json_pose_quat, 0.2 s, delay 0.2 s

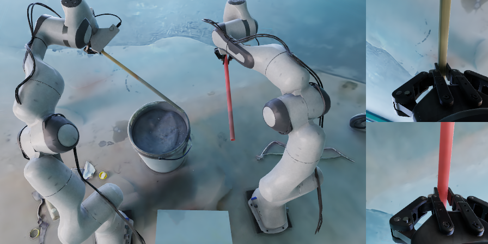R 648 -279 361, 1 -4 -100, 17 98 -3, 22. L 734 339 446, 30 -1 -95, -68 70 -22, 16. Camera -203 80 1283, 50 -8 -86, -15 -99 0
{"right": {"position": [0.648, -0.279, 0.361], "rotation": [0.008, 0.086, 0.996, -0.018], "gripper": 0.022}, "left": {"position": [0.734, 0.339, 0.446], "rotation": [0.139, -0.380, 0.912, -0.061], "gripper": 0.016}}

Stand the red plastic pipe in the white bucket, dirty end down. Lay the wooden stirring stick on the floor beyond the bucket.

{"right": {"position": [0.630, -0.278, 0.392], "rotation": [0.023, 0.141, 0.989, -0.030], "gripper": 0.000}, "left": {"position": [0.750, 0.332, 0.418], "rotation": [0.102, -0.419, 0.900, -0.066], "gripper": 0.000}}
